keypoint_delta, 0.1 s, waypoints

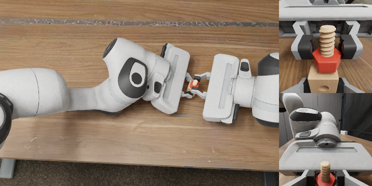R 166 934 383, -94 23 25, 25 1 97, 26. L 155 984 390, 84 50 -22, -26 0 -97, 27. Camera 1013, 0 93 36, 100 0 0

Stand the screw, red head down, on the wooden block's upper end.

R498502501502505511500505498 L500499500502502509498502491
